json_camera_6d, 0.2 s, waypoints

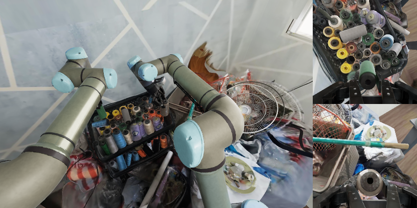R 47 -2 916, 51 68 52, -25 70 -66, 49. L -320 5 845, 3 68 73, 0 73 -68, 36. Camera 905, -3 -69 -72
{"right": {"position": [0.047, -0.002, 0.916], "rotation": [0.819, -0.209, -0.534, -0.254, 0.703, -0.665], "gripper": 0.049}, "left": {"position": [-0.320, 0.005, 0.845], "rotation": [1.000, -0.023, -0.018, 0.005, 0.733, -0.680], "gripper": 0.036}}

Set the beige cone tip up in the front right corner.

{"right": {"position": [0.049, 0.009, 0.927], "rotation": [0.819, -0.209, -0.534, -0.254, 0.702, -0.665], "gripper": 0.008}, "left": {"position": [-0.320, 0.005, 0.845], "rotation": [1.000, -0.023, -0.017, 0.005, 0.734, -0.680], "gripper": 0.000}}
